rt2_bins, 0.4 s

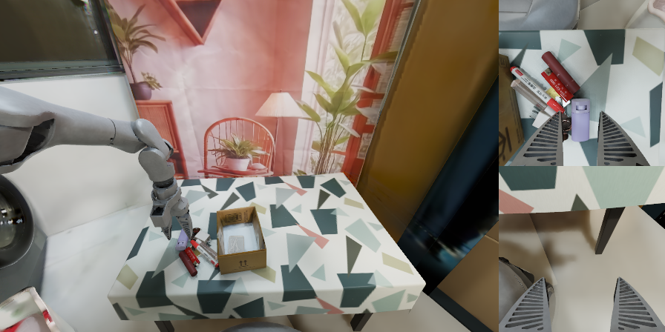R 242 -358 -182, 51 -1 -86, 0 -100 1, 119. L 522 292 58, -1 0 -100, -2 100 0, 65. Base. Camera 41 24 661, 85 2 -53, 1 -100 -1

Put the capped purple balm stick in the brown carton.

0 128 128 128 128 128 128 2 129 128 123 128 126 127 154 128 128 128
